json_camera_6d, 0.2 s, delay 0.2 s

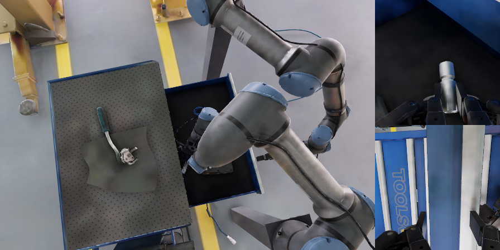R 342 163 1236, -96 25 14, -19 -19 -96, 55. L -4 191 1236, -31 77 55, -89 -44 11, 20. Camera 995, 0 -23 -97
{"right": {"position": [0.342, 0.163, 1.236], "rotation": [0.212, 0.951, -0.224, -0.187, -0.186, -0.965], "gripper": 0.055}, "left": {"position": [-0.004, 0.191, 1.236], "rotation": [-0.327, 0.456, -0.828, -0.891, -0.440, 0.110], "gripper": 0.020}}

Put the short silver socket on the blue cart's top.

{"right": {"position": [0.342, 0.163, 1.236], "rotation": [0.212, 0.951, -0.225, -0.188, -0.186, -0.964], "gripper": 0.055}, "left": {"position": [0.008, 0.179, 1.213], "rotation": [-0.326, 0.457, -0.828, -0.891, -0.440, 0.108], "gripper": 0.000}}
